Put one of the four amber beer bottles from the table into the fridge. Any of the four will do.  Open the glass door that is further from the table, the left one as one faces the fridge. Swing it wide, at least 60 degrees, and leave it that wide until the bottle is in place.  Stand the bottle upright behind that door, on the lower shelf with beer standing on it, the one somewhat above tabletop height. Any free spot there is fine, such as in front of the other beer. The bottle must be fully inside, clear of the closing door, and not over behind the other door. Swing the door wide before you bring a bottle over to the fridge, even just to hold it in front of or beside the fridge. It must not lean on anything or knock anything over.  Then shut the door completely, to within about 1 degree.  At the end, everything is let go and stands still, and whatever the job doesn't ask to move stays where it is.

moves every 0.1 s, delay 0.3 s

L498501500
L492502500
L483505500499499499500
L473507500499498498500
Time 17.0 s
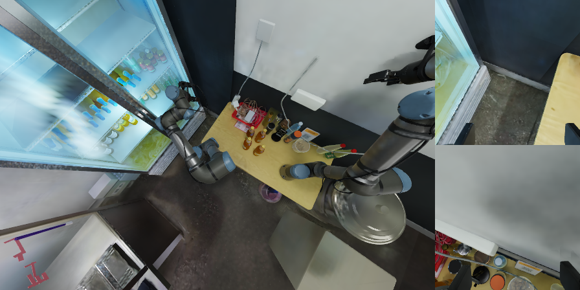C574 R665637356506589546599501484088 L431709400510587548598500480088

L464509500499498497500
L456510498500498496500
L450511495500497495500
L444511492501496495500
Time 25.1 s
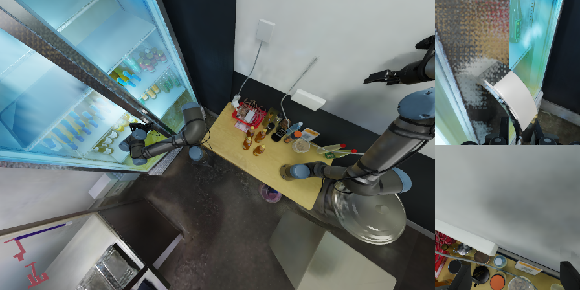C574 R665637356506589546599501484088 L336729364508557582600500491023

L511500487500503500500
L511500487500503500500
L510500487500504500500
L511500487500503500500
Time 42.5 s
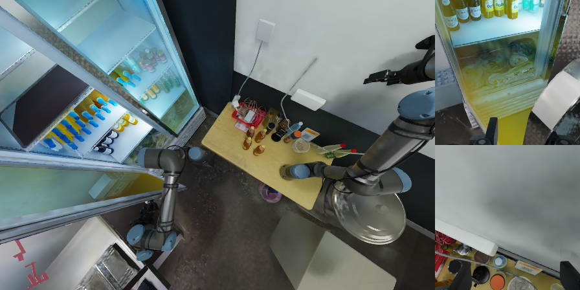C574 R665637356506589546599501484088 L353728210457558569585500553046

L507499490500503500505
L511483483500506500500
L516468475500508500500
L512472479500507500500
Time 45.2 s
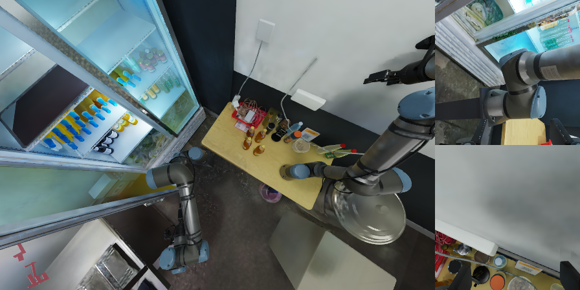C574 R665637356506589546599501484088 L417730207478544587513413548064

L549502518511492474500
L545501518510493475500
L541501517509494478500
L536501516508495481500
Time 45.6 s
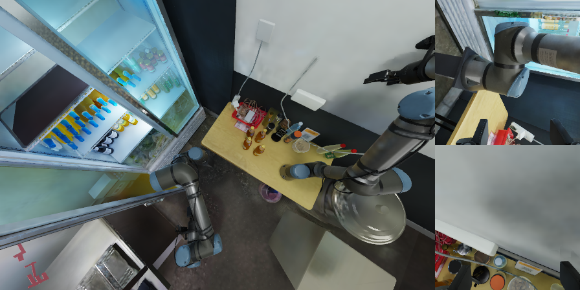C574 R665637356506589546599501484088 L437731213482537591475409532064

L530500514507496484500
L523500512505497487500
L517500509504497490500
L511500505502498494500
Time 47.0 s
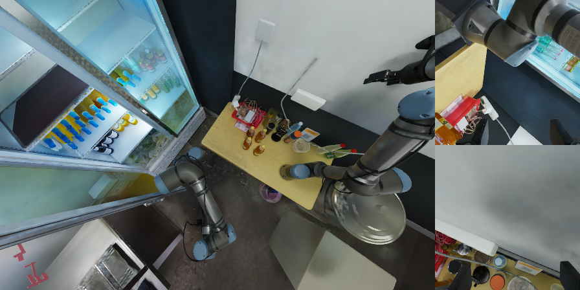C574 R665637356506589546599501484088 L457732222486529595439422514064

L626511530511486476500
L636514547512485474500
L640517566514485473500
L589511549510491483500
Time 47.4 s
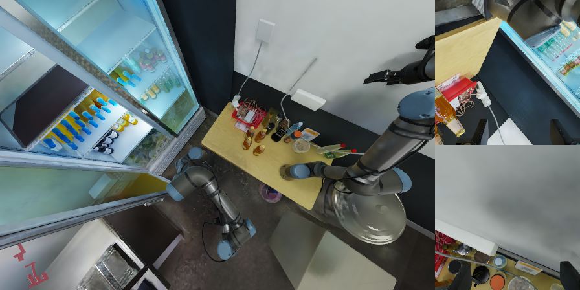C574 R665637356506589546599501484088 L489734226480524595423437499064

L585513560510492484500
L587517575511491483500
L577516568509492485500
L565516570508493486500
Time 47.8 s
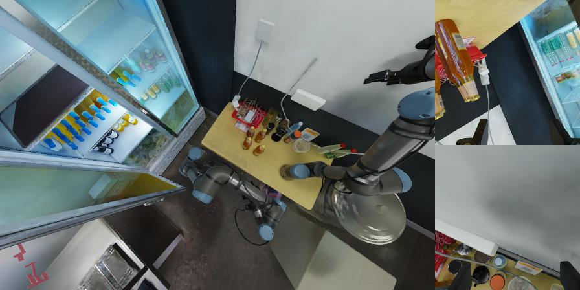C574 R665637356506589546599501484088 L532739245471517594410462478064

L559516575508494487500
L571521598510491483500
L549517578508494488500
L529511550505496493500
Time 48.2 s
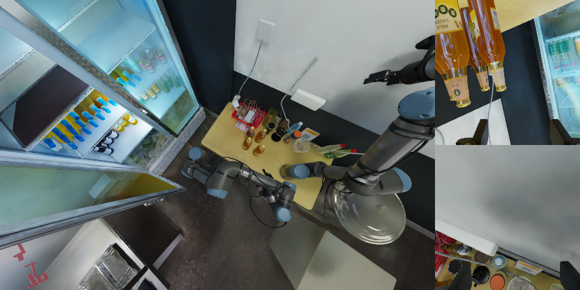C574 R665637356506589546599501484088 L558745270465512593407483467064

L512505522503498497500
L503501506
hold
hold
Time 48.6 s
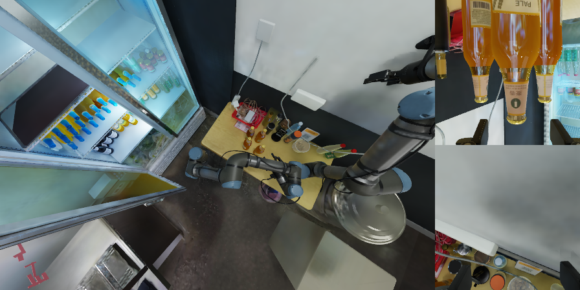C574 R665637356506589546599501484088 L575750295459509591409499459064

hold
L497501506
L494502511
L492503515
L493502514
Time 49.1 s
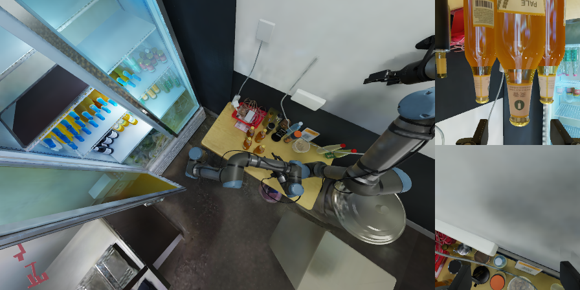C574 R665637356506589546599501484088 L575751296459508591409500459064

L493502514
L493502514
L493501513
L494502513
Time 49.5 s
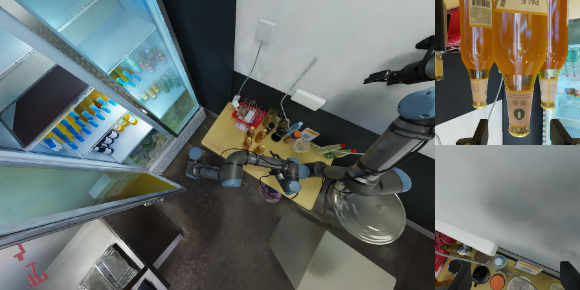C574 R665637356506589546599501484088 L573752301459508591409500459064

L494502513
L493502515
L492502515
L492502515
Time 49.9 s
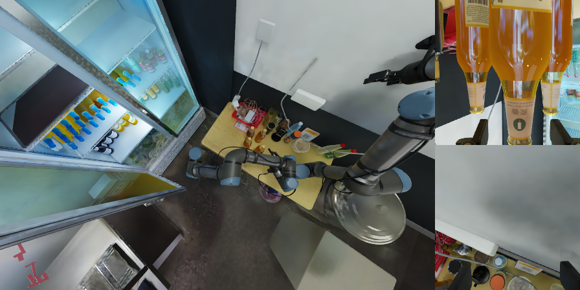C574 R665637356506589546599501484088 L571753305459508591409500459064

L493502514
L494502512
L495501510
L496500508
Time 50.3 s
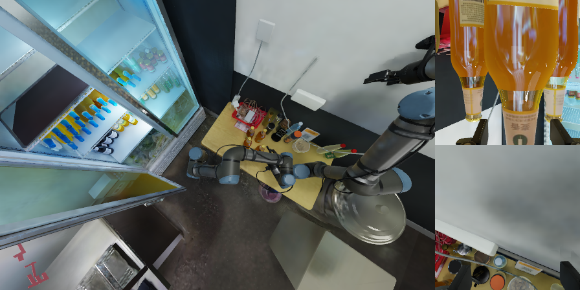C574 R665637356506589546599501484088 L568754311459508591409500459064

L498498506
L499498504
L499499502500501500460
L499499501500501500460
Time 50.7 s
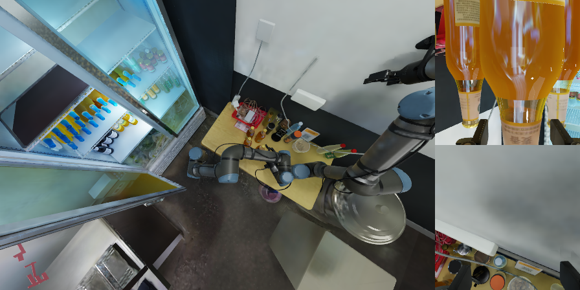C574 R665637356506589546599501484088 L566755314459508591409500459064

L500499500499500500460
L500499500499500500460
L500499500500500500466
L500499500500500500466
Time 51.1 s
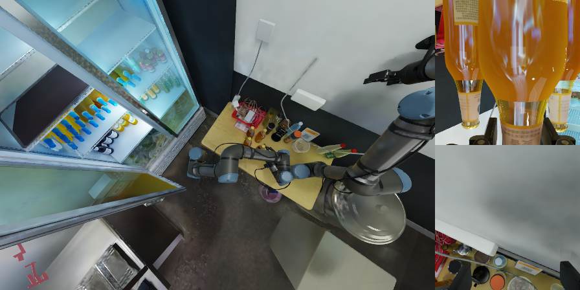C574 R665637356506589546599501484088 L566755315459508591409500459041

L500499500500500500466
hold
hold
hold
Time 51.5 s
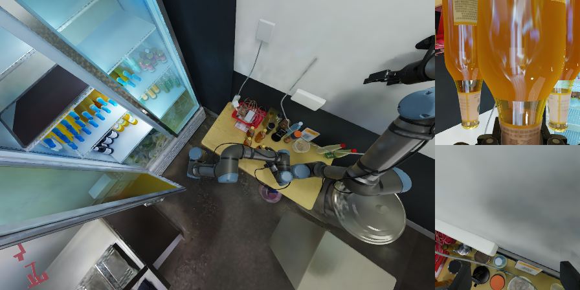C574 R665637356506589546599501484088 L565755315459508591409499459035

hold
L500491500
L500484500
L503466494
L506456489
L510446479
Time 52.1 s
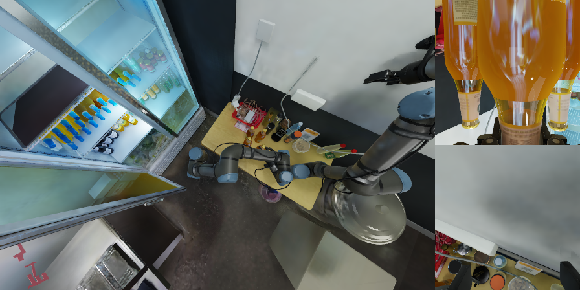C574 R665637356507589546599501484088 L565754315459509591409499459035

L511447475
L508466481
L503487492
hold
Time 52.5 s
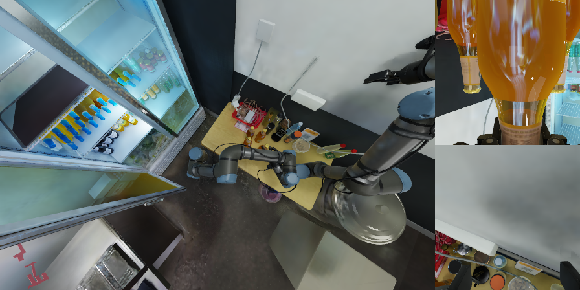C574 R665637356507589546599501484088 L568738311459509591409499459035

hold
hold
hold
L497499497
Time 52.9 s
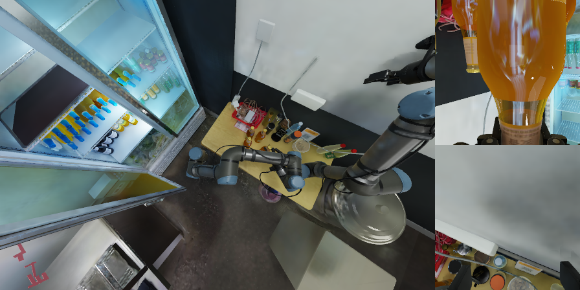C574 R665637356507589546599501484088 L569732308459509591409499459035

L489497489500499500490
L476495478500497500490
L462491466499495499490
L448489456499494499490
L435487447498493499490
L422487441499492499490
L410486438498491499490
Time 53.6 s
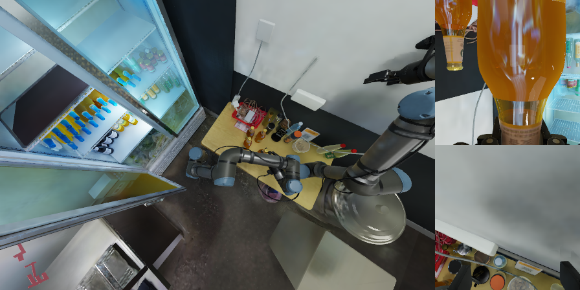C574 R665637356507589546599501484088 L560731299456509589410499455035

L398487437498491499490
L386487438498490500490
L377489441498489500490
L369491445499488500490
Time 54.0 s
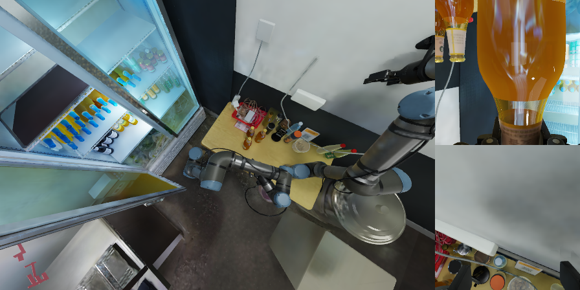C574 R665637356507589546599501484088 L531726278447511584416500447035

L363494451498487500490
L360496459499487500490
L358499469498487500490
L359502478499487501490
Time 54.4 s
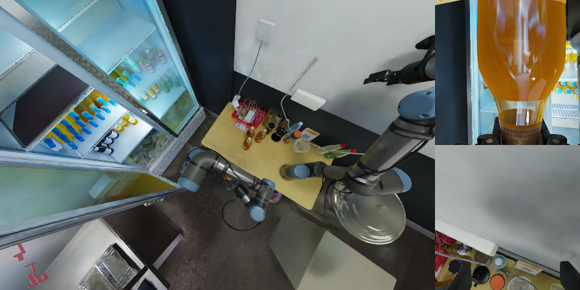C574 R665637356507589546599501484088 L493723259437513577423498437035

L362506488499487501490
L368509496499487501490
L375512505499487501490
L384515512499487502490
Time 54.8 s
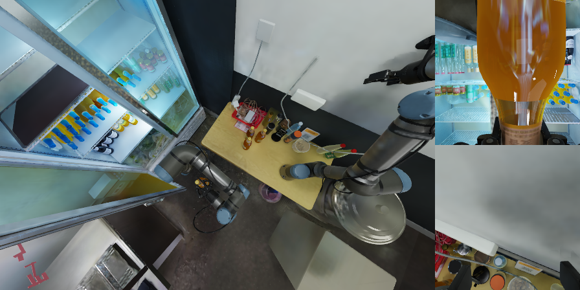C574 R665637356507589546599501484088 L435722246424514563436497423035

L394517518500488502490
L405519522500489502490
L417520524500490502490
L429521526500490502490
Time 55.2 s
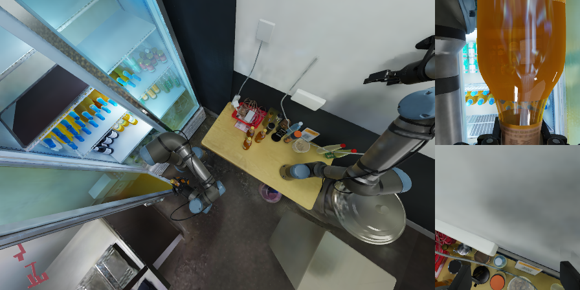C574 R665637356507589546599501484088 L391727248414513550449495414035

L439520526501491501490
L449519525501492501490
L460517521501494501490
L470514518500495501490
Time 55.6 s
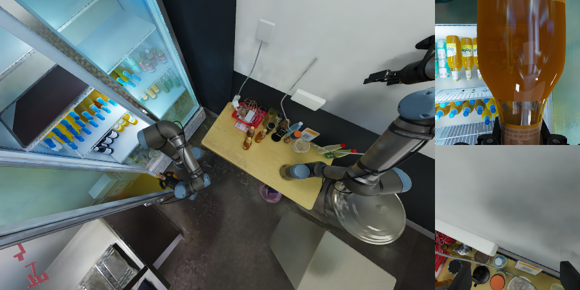C574 R665637356507589546599501484088 L361734256408511538461494408035

L479511513500496501490
L487506508
L495503503
hold
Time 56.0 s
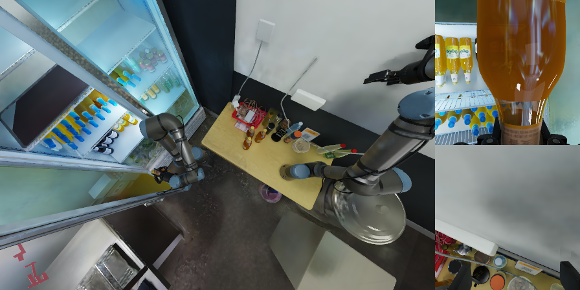C574 R665637356507589546599501484088 L348740263406510532468494406035

hold
hold
hold
L498499500
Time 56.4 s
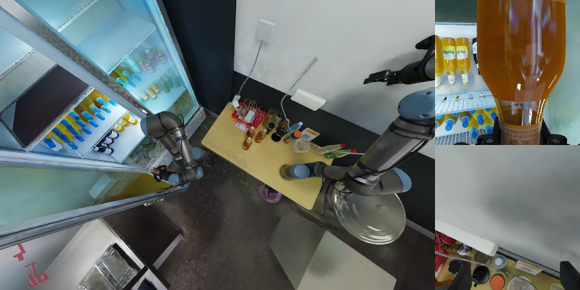C574 R665637356507589546599501484088 L345741265405509530470494405035

L494497501
L487495503500501501490
L481492504501503502490
L474489507501504502490
L468487509501504502490
L462486514501504502490
L457486518502505503490
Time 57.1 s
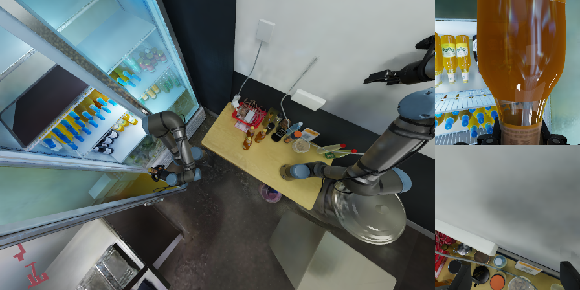C574 R665637356507589546599501484088 L340739266405508532468494405035

L452486524502505502490
L449487530502506502490
L446488537502506501490
L445490543502506501490
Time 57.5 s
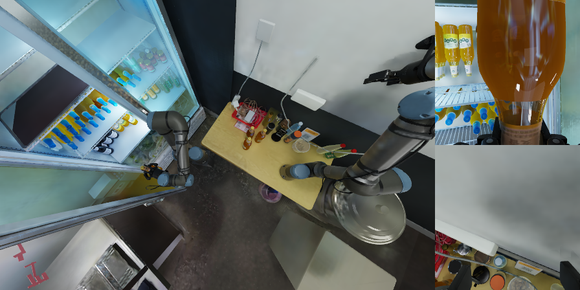C574 R665637356507589546599501484088 L326735272407504537463495407035

L445491550501506500490
L447494557501506499490
L451496564501506499490
L455498569501506498490
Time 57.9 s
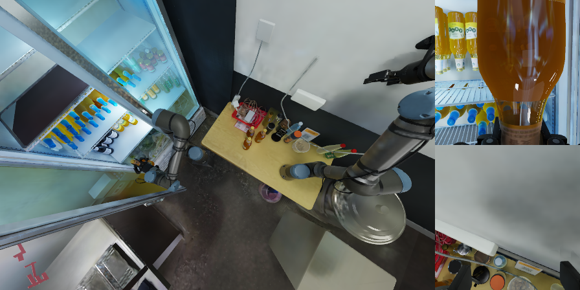C574 R665637356507589546599501484088 L307731285410502543457497410035

L460500572500506498490
L465501573500506498490
L472503573500505498490
L478503571499505498490
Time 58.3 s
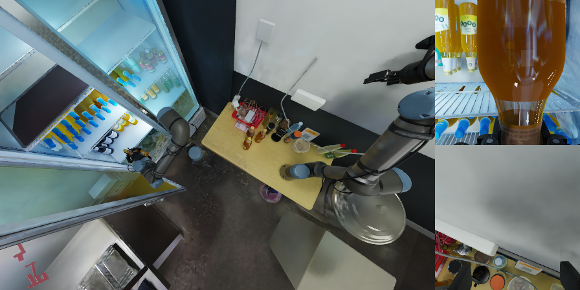C574 R665637356507589546599501484088 L291730305413503549451499413035

L484504565499504498490
L488504557498504498490
L493504548499503499490
L495502536
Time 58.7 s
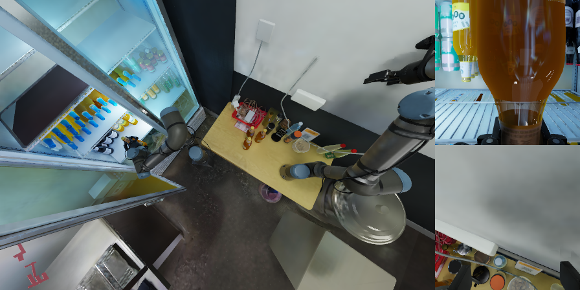C574 R665637356507589546599501484088 L280731331416506555445500416035

L498501523499501500490
L498499510
L499498502
hold
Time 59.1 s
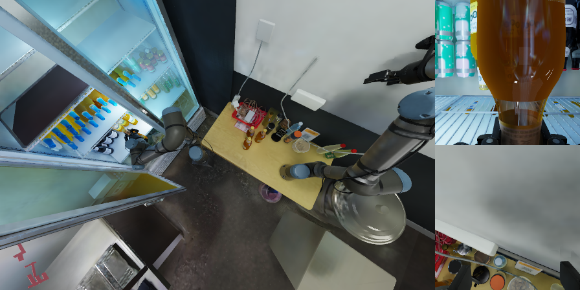C574 R665637356507589546599501484088 L277733350419508558442500419035

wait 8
L482501509
L445505532
L413514560
L422518564
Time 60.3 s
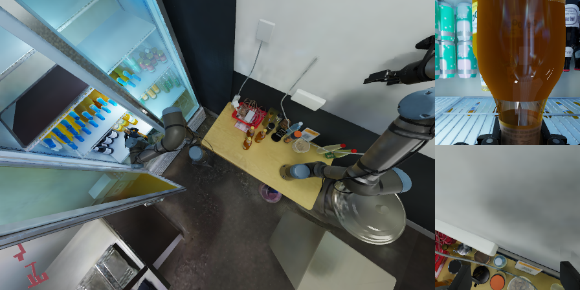C574 R665637356507589546599501484088 L276733352419509558442500419035

L459514539
L490506512
hold
hold
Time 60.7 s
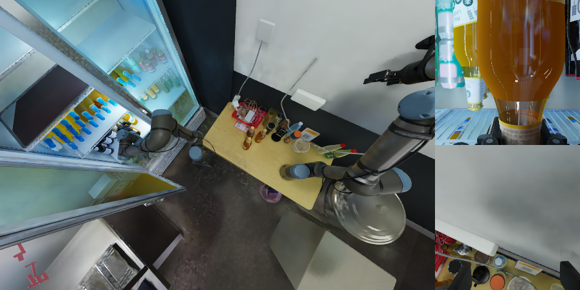C574 R665637356507589546599501484088 L251736369419509558442499419035

hold
L500502500
L500503500
L500504500
L501504500
L501504500
L500503500
L500503500
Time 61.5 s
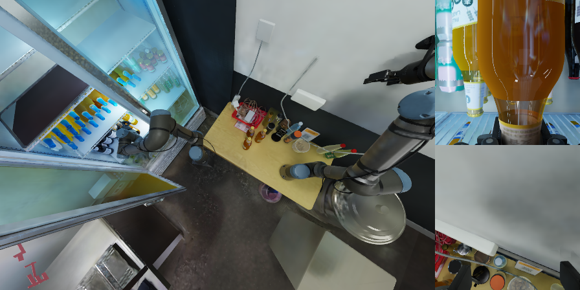C574 R665637356507589546599501484088 L250737371419509558442499419035

L500503500
L500503500
L500503500
L500504500
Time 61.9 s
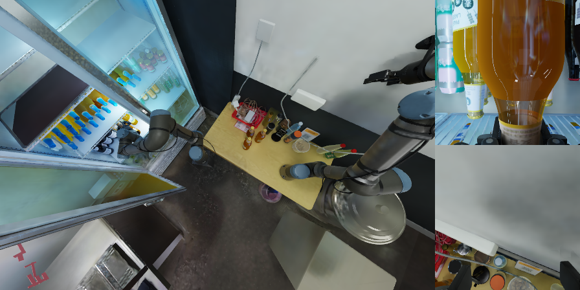C574 R665637356507589546599501484088 L250738371419509558442499419035

L500504500
L500504500
L500504500
L500504500
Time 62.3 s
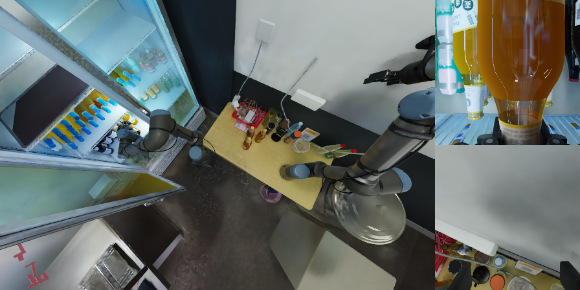C574 R665637356507589546599501484088 L250739371419509558442499419035

L500504500
L500503500
L500503500
L500503500
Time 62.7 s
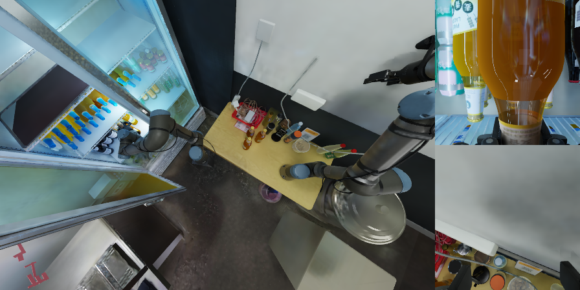C574 R665637356507589546599501484088 L250740371419509558442499419035

L500504500
L500504500
L500504500
L501504500
L501504500
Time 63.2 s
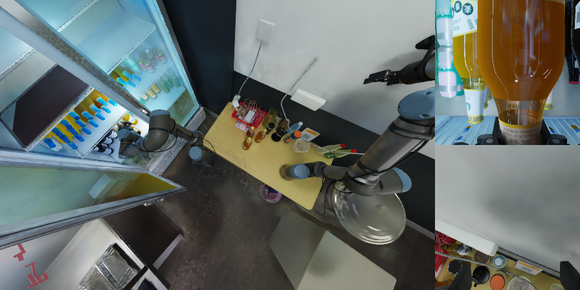C574 R665637356507589546599501484088 L250741371419509558442499419035

L501504500
L500500500
hold
hold
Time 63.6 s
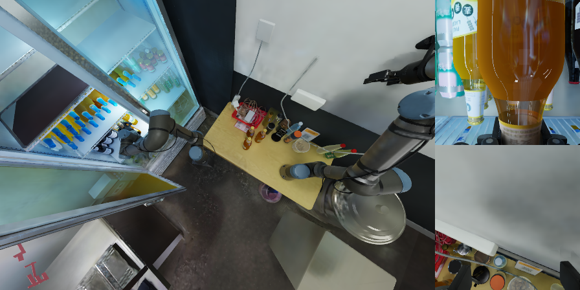C574 R665637356507589546599501484088 L250741371419508558442499419035

hold
L500500500500500501530
L500500500500500501530
L500500500500500501530
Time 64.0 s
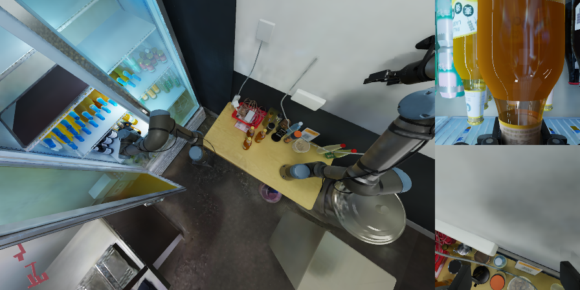C574 R665637356507589546599501484088 L250741371419509558442499419035

L501502500500500499522
L501502500500500499508
hold
hold
